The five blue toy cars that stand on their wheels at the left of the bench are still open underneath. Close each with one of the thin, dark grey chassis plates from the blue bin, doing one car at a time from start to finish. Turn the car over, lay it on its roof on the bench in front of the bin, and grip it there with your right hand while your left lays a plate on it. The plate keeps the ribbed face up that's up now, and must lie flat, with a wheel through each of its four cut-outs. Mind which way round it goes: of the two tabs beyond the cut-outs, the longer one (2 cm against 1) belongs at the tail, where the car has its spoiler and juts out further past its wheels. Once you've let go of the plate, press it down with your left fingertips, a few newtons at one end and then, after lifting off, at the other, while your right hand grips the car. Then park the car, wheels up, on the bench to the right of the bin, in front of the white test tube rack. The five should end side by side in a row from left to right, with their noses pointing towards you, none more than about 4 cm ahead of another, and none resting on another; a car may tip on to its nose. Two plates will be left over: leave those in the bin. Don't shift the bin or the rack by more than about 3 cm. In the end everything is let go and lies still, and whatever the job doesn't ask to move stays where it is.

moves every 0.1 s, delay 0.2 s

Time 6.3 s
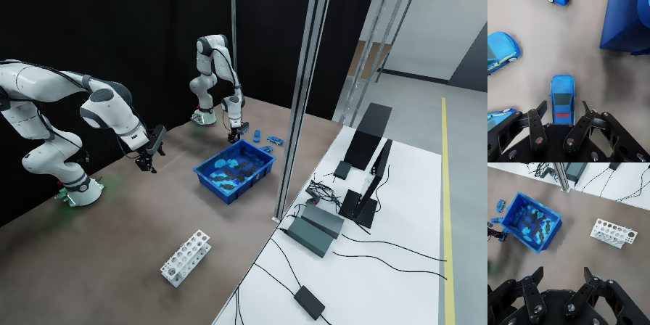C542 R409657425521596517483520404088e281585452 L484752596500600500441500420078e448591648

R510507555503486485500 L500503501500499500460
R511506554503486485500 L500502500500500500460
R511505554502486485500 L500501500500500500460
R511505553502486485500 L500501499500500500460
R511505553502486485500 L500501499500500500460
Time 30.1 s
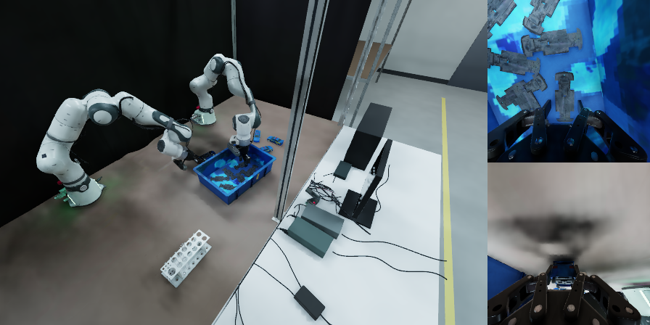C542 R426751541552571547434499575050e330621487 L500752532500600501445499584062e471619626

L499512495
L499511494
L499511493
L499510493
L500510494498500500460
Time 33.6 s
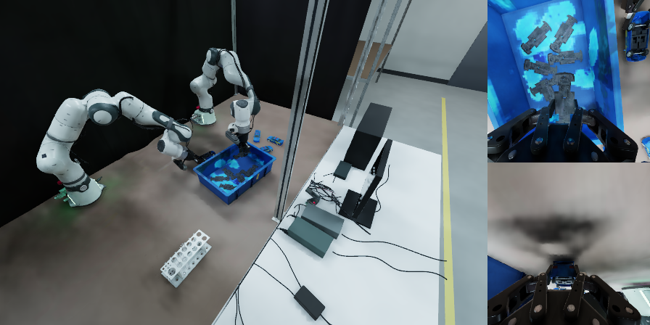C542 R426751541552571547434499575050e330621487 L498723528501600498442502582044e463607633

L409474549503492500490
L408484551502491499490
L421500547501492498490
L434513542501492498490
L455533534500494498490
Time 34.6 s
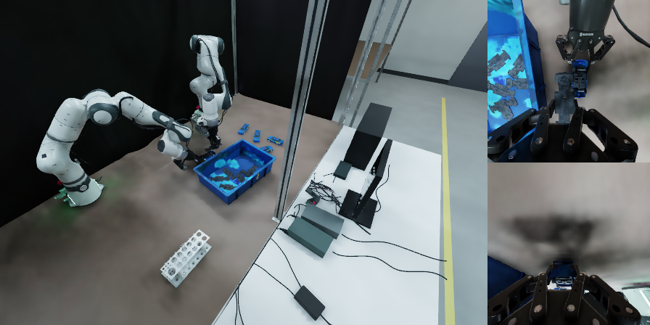C542 R426751541552571547434499575050e330621487 L450724545501600501433500574044e440591643

L502501500
L502496499
L502494499
L502494499
L503495501
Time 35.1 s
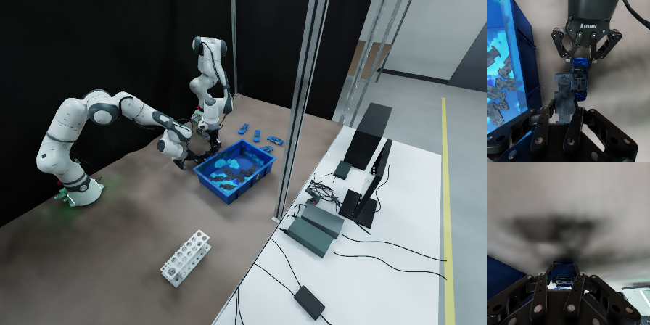C542 R426751541552571547434499575050e330621487 L450731546498600501432498573044e444593640

L503496502
L503496503
L503496503
L502496503
L502496503
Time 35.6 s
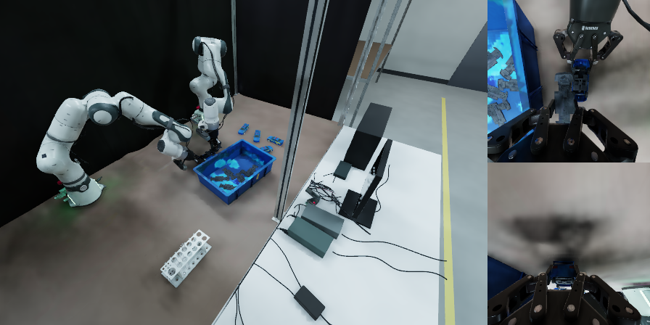C542 R426751541552571547434499575050e330621487 L450731545499600500432499573044e444593640

L501498504
L500499504
L499501504
L499501504
L499502503
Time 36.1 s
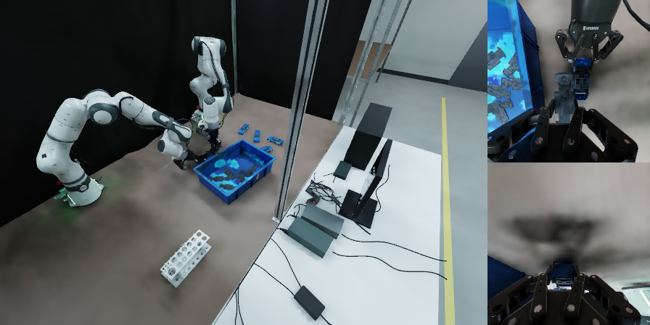C542 R426751541552571547434498575050e330621487 L451730545500600500432500573044e443592641

L499501502
hold
hold
hold
hold
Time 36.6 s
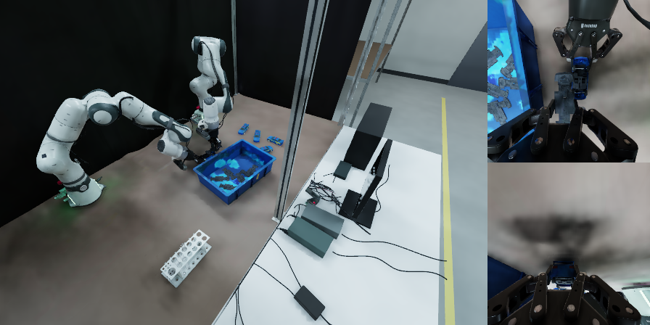C542 R426751541552571547434498575050e330621487 L450730546500600501432499573044e443592641

L495500500
L490501500
L477504502499501500490
L465506502
L460511502
L460515502
L473519501
L484523499
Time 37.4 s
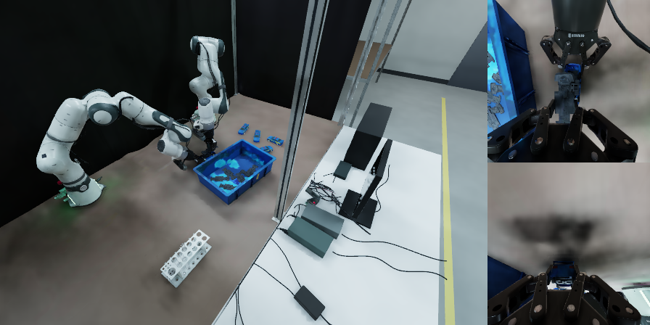C542 R426751541552571547434498575050e330621487 L441732548501600502432499573044e441592640

L494525496
L497528494
L496527493499501503490
L494526492499501504490
L492522491499501504490
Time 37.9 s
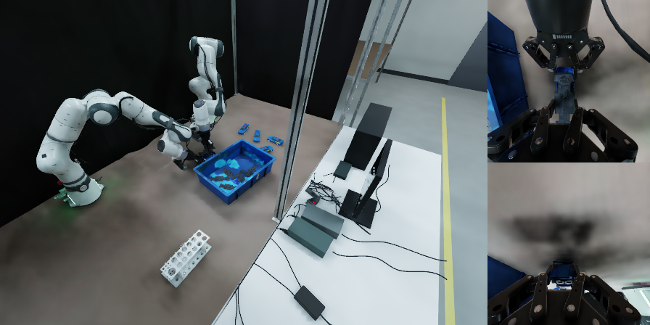C542 R426751541552571547434498575050e330621487 L437737550504600501432502573044e440593638

L493517491499501504490
L493513490499501503490
L494511490499501503490
L494510489499501503490
L494510489499500503490
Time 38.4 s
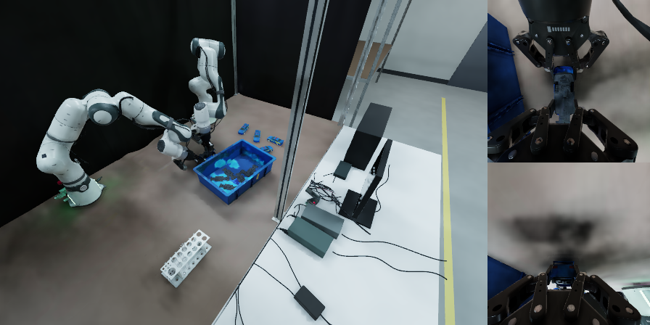C542 R426751541552571547434498575050e330621487 L437741550503600501432501574044e442595636

L495510491500500503490
L496509493
L497506496
L499502498
hold
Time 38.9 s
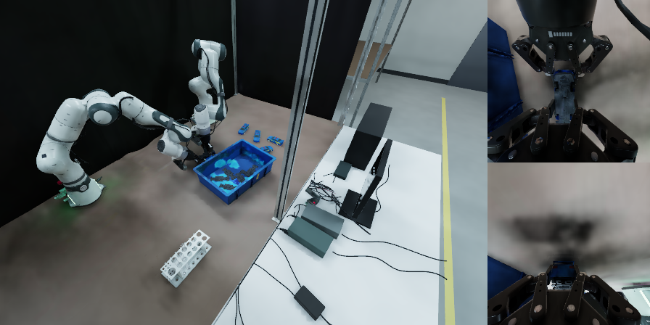C542 R426751541552571547434498575050e330621487 L436743548501600501433500574044e444596634

L501497501
L501496502
L501496502
L501496502
L501496502
L501496502
L501496502
L501496502
L501497502
L500498503
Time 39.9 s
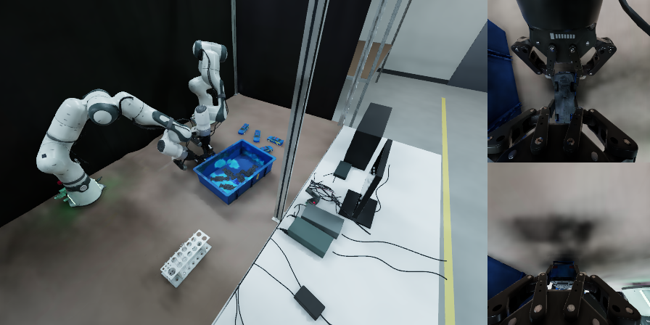C542 R426751541552571547434498575050e330621487 L436744547500600501432499574044e445598632

L500499504
L500500504
L500500504
L500500503
L500500502
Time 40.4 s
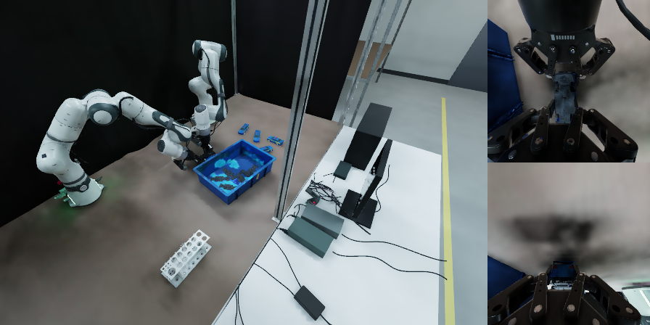C542 R426751541552571547434498575050e330621487 L436743547501600500433500574044e445597633

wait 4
L500502499
L500504499
L500506499
L500508499
L500508499
L500507498
L501507497499500500514
L501507497499500500514
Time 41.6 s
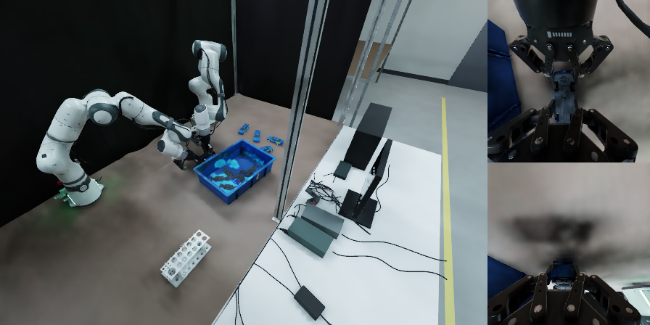C542 R426751541552571547434498575050e330621487 L436743548501600501433500574044e444597633

L500507497499500501514
L498506496499500501511
L497505496
L497505496
L498503497
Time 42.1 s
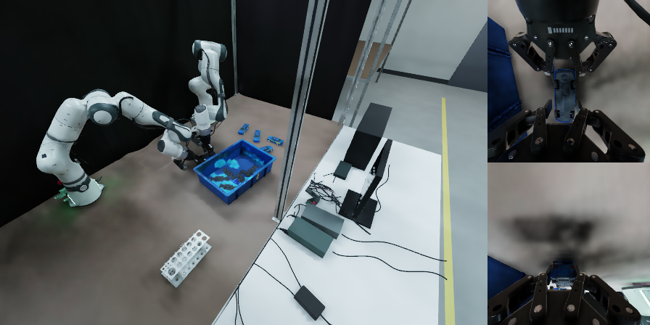C542 R426751541552571547434498575050e330621487 L437744548502600501433500574058e444597633

L499502497
L501500497
L501499497
L501498498
L501495499
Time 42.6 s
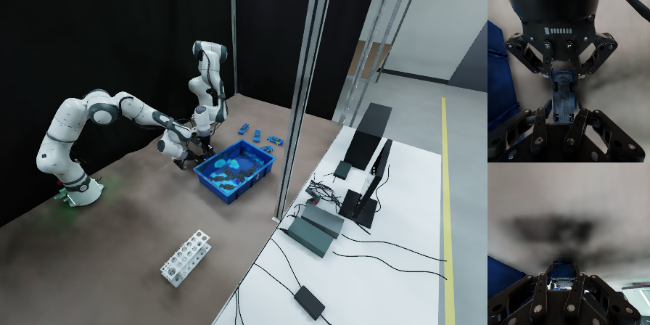C542 R426751541552571547434498575050e330621487 L436746548500600500433500574058e445598632

L500491500
L501485502
L502479504500500501500
L506479510499501503460
L512480517497501505460
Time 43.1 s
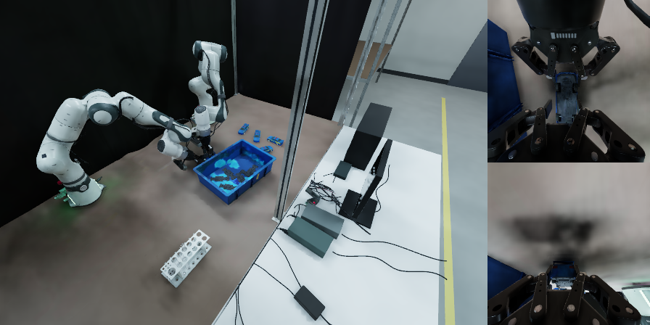C542 R426751541552571547434498575050e330621487 L436744546501600499433501574058e445598632

L518484524496502506460
L521488529494502507460
L518491530495502506473
L515493528496501505482
L508497522497501502493
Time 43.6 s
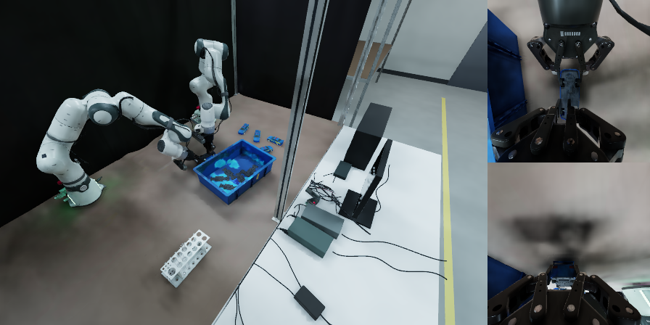C542 R426751541552571547434498575050e330621487 L440741547493600494433500574012e448596637

L503500516
L500502513
L500502511
L501501509
L501500508
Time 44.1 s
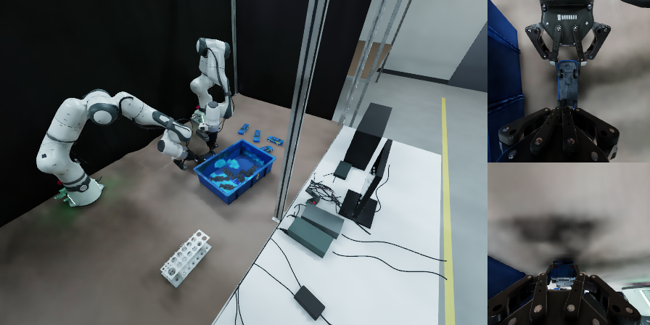C542 R426751541552571547434498575050e330621487 L442743551489599490433500574000e450595640

L501499507
L501499507
L501498507
L501498507
L502497506
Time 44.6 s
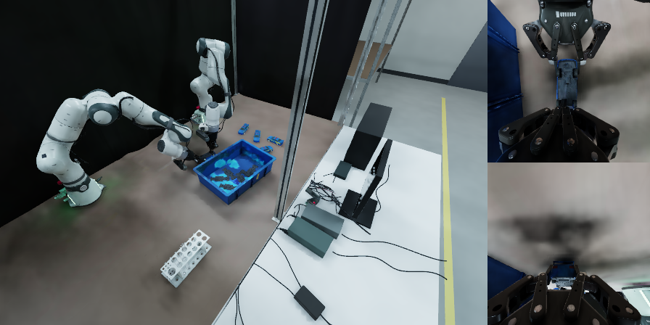C542 R426751541552571547434498575050e330621487 L442743552489599490433500574000e450595640

L502496504
L503496503
L502496502
L501497501
hold
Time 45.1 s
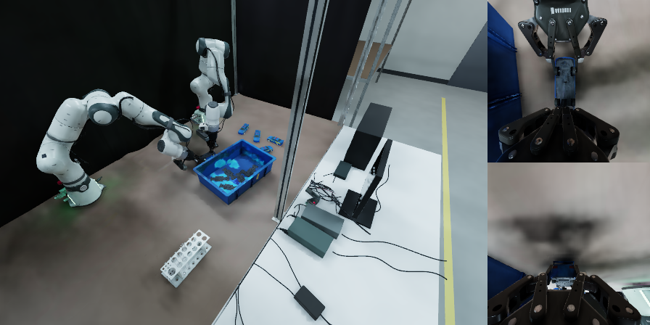C542 R426751541552571547434498575050e330621487 L443743553489599490434500575000e449595640

hold
L498501500
L498501500
hold
hold
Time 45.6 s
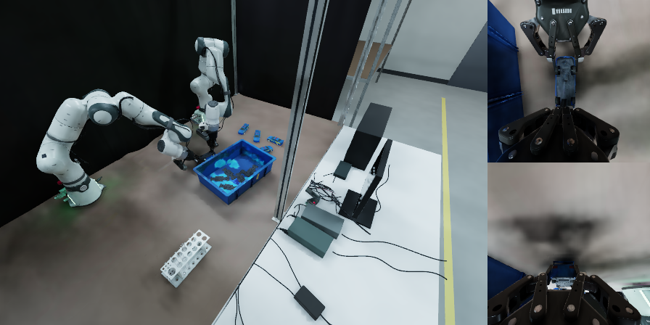C542 R426751541552571547434498575050e330621487 L443743554490599490434501575000e448594641

hold
L499502499
L499504499
L499507499
L500510499
L500511499
L499511498
L499510497
L498509497
L498508496
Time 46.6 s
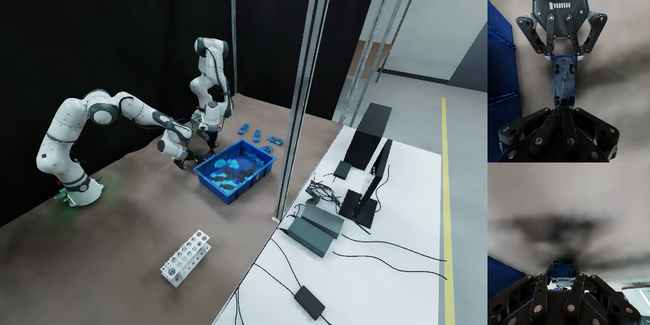C542 R426751541552571547434498575050e330621487 L443744554491599491434501575000e447594640

L498508496
L498508496
L498508497
L499506497
L499504497
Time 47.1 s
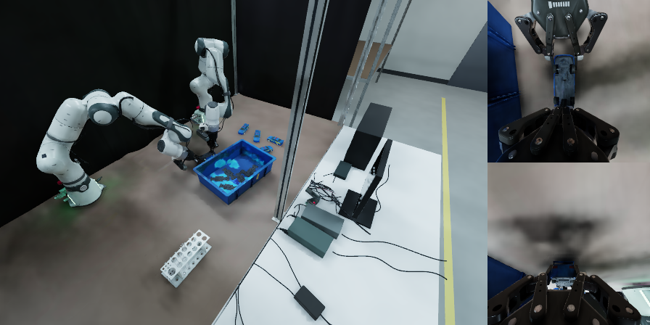C542 R427751541552571547434498575050e330621487 L443744554491599491434501575000e448595640

L498504497
L498503497
L498497497
L498490497
L493483493499499503500
L488477489498499504500
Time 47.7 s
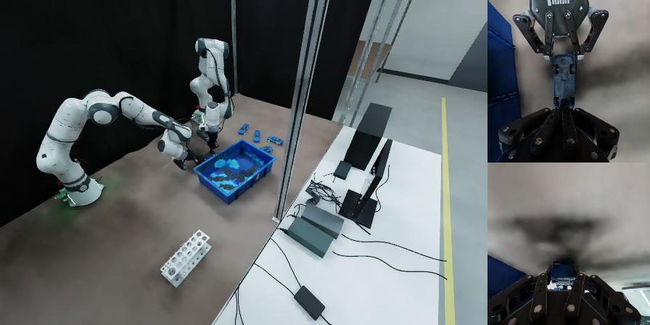C542 R427751541552571547434499575050e330621487 L443745554491599490434501575000e448595639

L477479479496499508500
L467484470493501510500
L459490463491501512500
L453494458490501515500
L460500464492500514500
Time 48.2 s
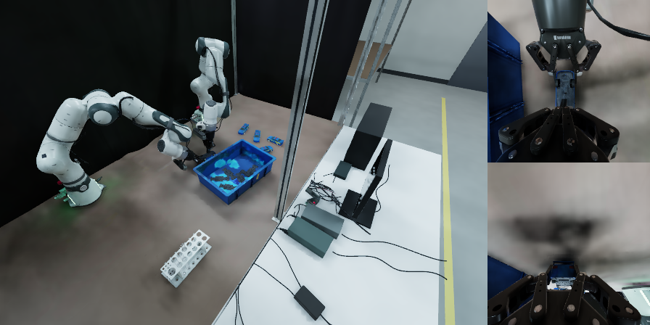C542 R427751541552571547434499575050e330621487 L436740548485598485434502575000e449595640

L468503470494500512500
L481506479496500508500
L490507486497501505500
L498504491498501502500
L501501494
